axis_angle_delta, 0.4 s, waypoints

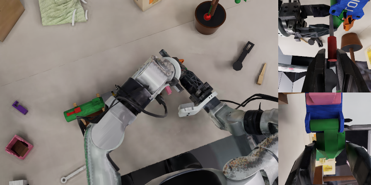R 324 -162 92, 93 37 1, 0 -5 100, 39. L 311 -132 180, 19 -54 -82, 95 32 0, 12. Camera 66 65 940, 28 -10 -96, -33 -94 0

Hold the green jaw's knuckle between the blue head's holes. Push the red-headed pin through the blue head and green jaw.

right position: 0.0 0.0 0.0; gripper: 3.5
left position: 0.2 0.1 -0.6; rotation: 0.64 -0.72 0.27 0.9; gripper: 0.8
